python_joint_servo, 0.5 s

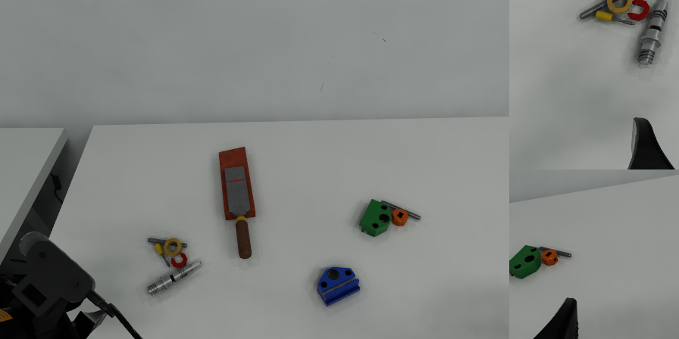R joints -2 -3 1 -6 25 15, 165 -314 156, 94 -10 -33, -14 -98 -13, 100. L joints -1 52 -20 -25 27 57, 221 253 125, 56 -18 -81, -58 -78 -23, 30. Camera 25 29 580, 67 2 -74, -2 -100 -5
right.servo_j([-0.028, -0.044, 0.019, -0.101, 0.440, 0.267])
right.gripper.move(0.100)
left.servo_j([-0.009, 0.909, -0.350, -0.430, 0.476, 1.001])
left.gripper.move(0.030)

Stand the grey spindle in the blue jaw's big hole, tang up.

left.servo_j([0.010, 1.390, -0.555, -0.688, 0.534, 1.451])
